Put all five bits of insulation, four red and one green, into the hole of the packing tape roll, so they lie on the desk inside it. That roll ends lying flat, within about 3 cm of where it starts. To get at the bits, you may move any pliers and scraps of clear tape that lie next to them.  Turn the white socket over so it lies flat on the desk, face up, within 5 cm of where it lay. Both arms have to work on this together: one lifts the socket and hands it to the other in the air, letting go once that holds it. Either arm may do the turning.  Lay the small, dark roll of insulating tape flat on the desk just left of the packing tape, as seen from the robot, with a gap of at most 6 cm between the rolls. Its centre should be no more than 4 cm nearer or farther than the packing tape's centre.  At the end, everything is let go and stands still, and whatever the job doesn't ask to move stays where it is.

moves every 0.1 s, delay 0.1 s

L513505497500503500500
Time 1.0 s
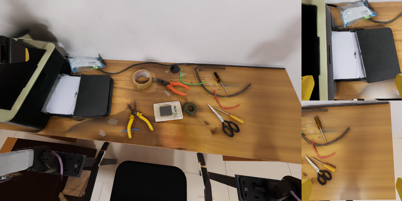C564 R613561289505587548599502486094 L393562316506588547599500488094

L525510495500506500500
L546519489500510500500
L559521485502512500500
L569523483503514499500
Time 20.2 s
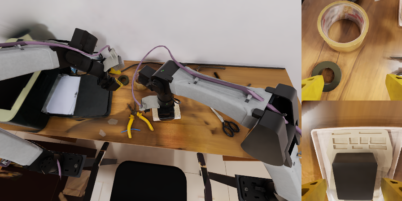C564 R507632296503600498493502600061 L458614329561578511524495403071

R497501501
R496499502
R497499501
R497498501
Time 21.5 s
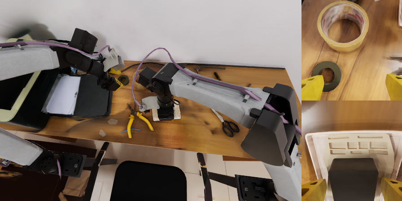C564 R506633297503600499493502600061 L458614329561578511524495403071

R499496500
R499496500501500501460
R500496500501500501460
R500496499500500500477
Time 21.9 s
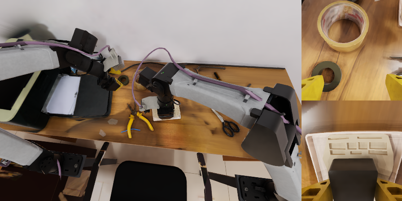C564 R506633297502600499493501600041 L458614329561578511524495403071

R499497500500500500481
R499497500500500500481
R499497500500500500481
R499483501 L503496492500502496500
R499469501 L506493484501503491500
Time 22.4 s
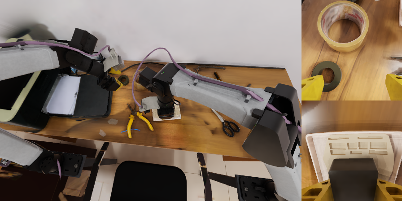C564 R506633297502600499493501600040 L458614329561578511524495403071

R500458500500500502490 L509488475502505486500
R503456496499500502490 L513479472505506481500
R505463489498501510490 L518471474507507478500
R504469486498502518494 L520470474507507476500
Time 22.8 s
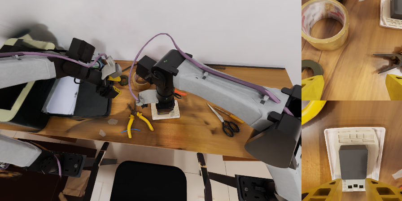C564 R504620297497600501493499600023 L458616320569572506519490402071

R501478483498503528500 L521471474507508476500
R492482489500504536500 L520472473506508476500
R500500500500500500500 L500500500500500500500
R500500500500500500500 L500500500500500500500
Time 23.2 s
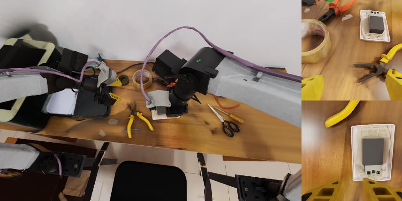C564 R509610289477597499495500600020 L460612311581559504513489402071

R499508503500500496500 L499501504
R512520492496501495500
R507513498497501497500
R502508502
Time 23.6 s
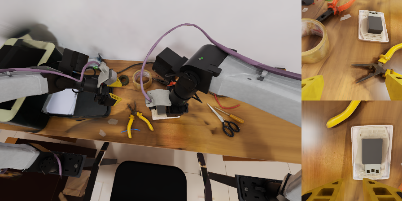C564 R508609289478598499495500600020 L460612311581559504514488402071

R501508502
R498516510500501494540
R495524517500500489540
R493529522500500485523
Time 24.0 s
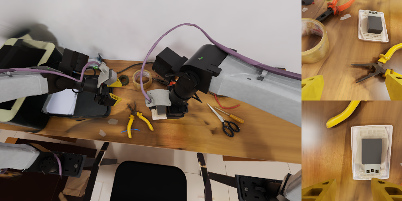C564 R508609290479598499495500600049 L460613311580559504514487402071

R496535520499500483500
R502532512498500483500
R504526508498499485500
R504521506499499486500
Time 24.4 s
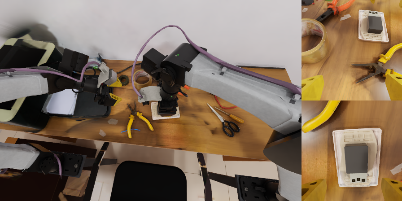C564 R504616297489599500495499600061 L460612311581559504513488402071

R504521506499499487500
R505521502498500489500
R507519499498500491500
R508517498497500492500
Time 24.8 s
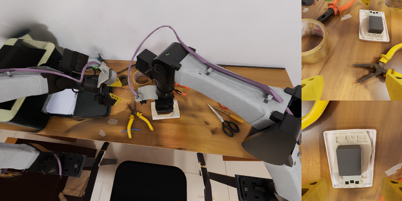C564 R503618299496600501494499600061 L460612311580559504513489402071

R505515498498500494500
R504514499498500494500
R504515499498500495500
R503514499498500496500
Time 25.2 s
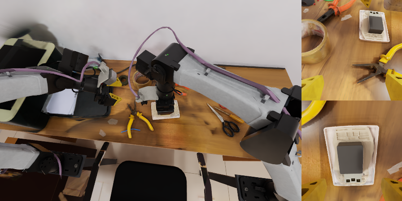C564 R504619299499600500494500600061 L460612311580559504514489402071

R502509499499500497500
R502504499
R501502499
hold
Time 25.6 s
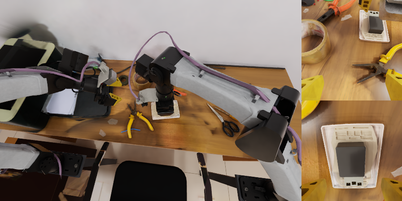C564 R505621299502600499494501600061 L460612311580559504514489402071

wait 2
R500508499
R500516498500499500500
R499520498
R496515501502499502500
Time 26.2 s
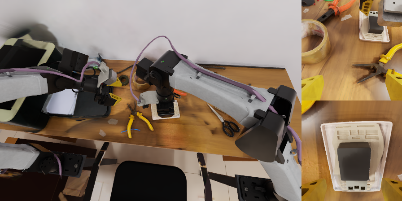C564 R506626297505600497494503600061 L460612311580559504514489402071

R493507504503499504500
R493504505503499505500
R494501505503500504500
R495500504503500504500
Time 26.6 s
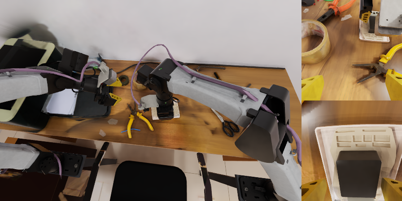C564 R506631297505600497494504600061 L460612311580559504514489402071

R495498504503500504500
R496499503502499503500
R496497504502499504500
R495497504502500504500
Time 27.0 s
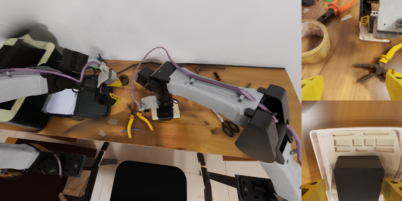C564 R506633297505600497494503600061 L460612311580559504514489402071

R496497504502500504500
R496497504502500504500
R496497503502500504500
R496497504502500503500
R496497503502500503500
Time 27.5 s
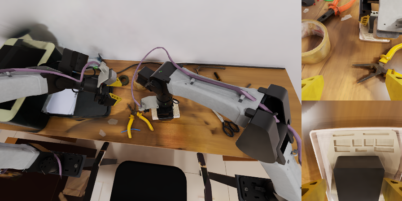C564 R506633297504600497494503600061 L460612311580559504514489402071

R496497503502500503500
R496497503502500503500
R497497502
R498497501
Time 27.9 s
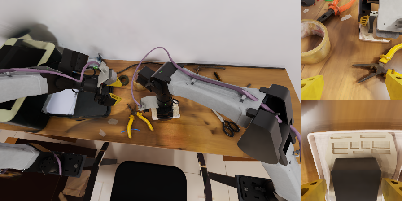C564 R505633298502600499494501600061 L460612311580559504514489402071

R500497500
R501497499
R501497499
R501497499
